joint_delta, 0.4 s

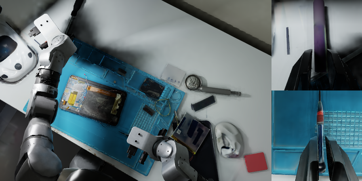R joints -43 -41 55 -38 14 69 43, 165 -12 40, -5 49 -87, 100 7 -1, 9. L joints -42 39 8 44 -68 29 58, 324 408 29, 23 61 -75, 93 -38 -3, 18. Camera 153 0 861, 17 9 -98, 49 -87 0

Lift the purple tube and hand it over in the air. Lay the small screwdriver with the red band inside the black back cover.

R486462440435537541537491 L549539513382454579503482
